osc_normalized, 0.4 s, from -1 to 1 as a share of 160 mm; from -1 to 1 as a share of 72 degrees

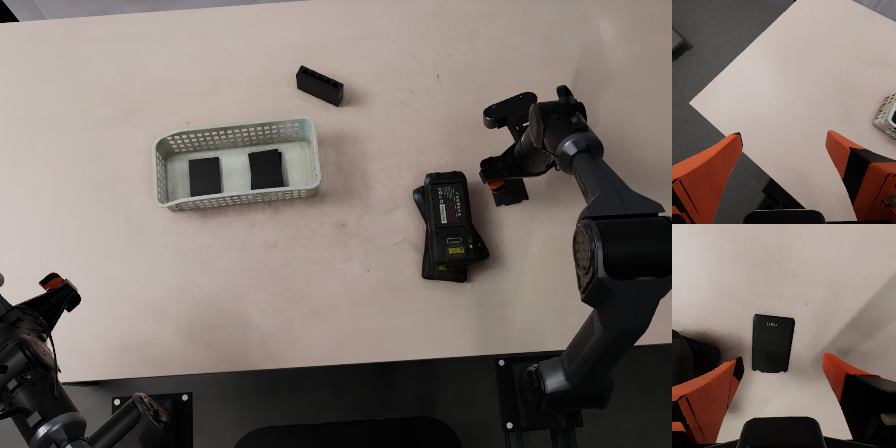R 349 -325 49, 3 -6 -100, 27 -96 7, 96. L 176 433 170, 46 35 -82, 61 -80 0, 100. Camera 2 17 1105, 26 -3 -96, -10 -99 0

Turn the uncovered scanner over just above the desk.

[-0.119, -0.245, 0.366, -0.254, -0.044, 0.395, -0.91, 0.000, 0.000, 0.000, 0.000, 0.000, 0.000, -1.00]
